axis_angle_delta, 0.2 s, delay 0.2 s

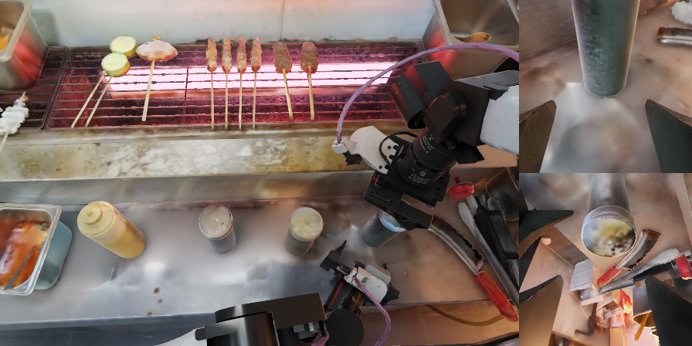R 255 -263 208, 1 0 -100, 86 -51 0, 80. L 205 -220 44, 82 -57 -2, -57 -82 1, 87. Camera 59 9 708, 46 -2 -89, -2 -100 1

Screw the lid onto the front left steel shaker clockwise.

done
